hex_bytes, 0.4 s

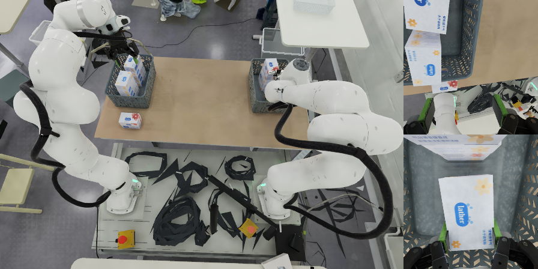R 403 1009 681, -2 98 17, 99 0 12, 55. L -357 799 739, 18 94 -28, 98 -19 1, 81. Camera 1069, 0 91 42, 100 0 0

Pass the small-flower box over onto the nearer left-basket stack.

8D359C2F96F199E6CDD08655A286505F5A1D72B00B
